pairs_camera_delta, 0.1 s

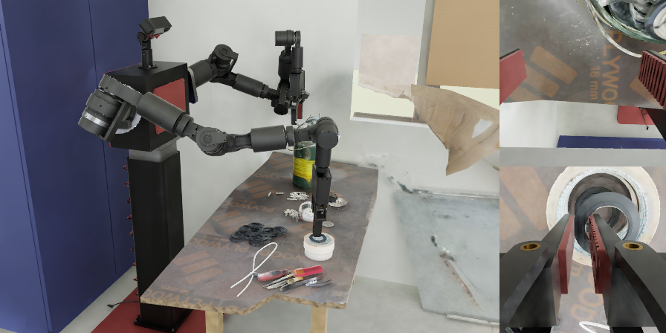R 216 205 1684, -1 89 45, 6 45 -89, 12. L 204 -194 2284, 2 94 35, -34 34 -88, 86. Camera 849, 0 -94 -34

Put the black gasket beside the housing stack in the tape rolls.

R: position x=+2 y=+2 z=+1 rotation rx=-0.1 ry=+0.2 rz=-0.4 grip=-12
